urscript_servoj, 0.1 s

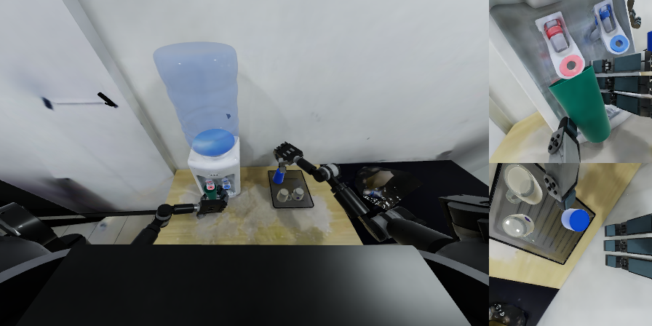R joints 121 -54 -111 -72 32 23 -21, 633 -263 187, -8 -33 -94, -97 22 1, 88, tips -109 -51 140, -141 -151 138, -115 -170 137, -90 -189 129. L joints -71 -75 -105 83 -78 -59 9, 486 219 74, 93 35 -9, 37 -92 15, 46, tips -109 58 137, -124 131 132, -91 140 132, -61 151 124. Torso joints 105. Base. Camera 40 1 891, 66 0 -75, 0 -100 1
servoj([2.1187, -0.9434, -1.9290, -1.2590, 0.5654, 0.3938, -0.3728]) # right
rq_move(59) # right
set_thumb([-0.109, -0.051, 0.140]) # right
set_index([-0.141, -0.151, 0.138]) # right
set_middle([-0.115, -0.170, 0.137]) # right
set_ring([-0.090, -0.189, 0.129]) # right
servoj([-1.2340, -1.3155, -1.8366, 1.4552, -1.3677, -1.0356, 0.1625]) # left
rq_move(151) # left
set_thumb([-0.109, 0.058, 0.137]) # left
set_index([-0.124, 0.131, 0.132]) # left
set_middle([-0.091, 0.140, 0.132]) # left
set_ring([-0.061, 0.151, 0.124]) # left
set_torso([0.105])
set_base([0.000, 0.000, 0.0000])

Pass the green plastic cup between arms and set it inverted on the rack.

rq_move(60) # right
set_thumb([-0.109, -0.052, 0.140]) # right
set_middle([-0.115, -0.169, 0.137]) # right
set_ring([-0.090, -0.190, 0.129]) # right
servoj([-1.2509, -1.2884, -1.8366, 1.5047, -1.3226, -1.1088, -0.0133]) # left
rq_move(154) # left
set_thumb([-0.110, 0.057, 0.137]) # left
set_middle([-0.091, 0.140, 0.131]) # left
set_base([0.000, 0.000, -0.0004])
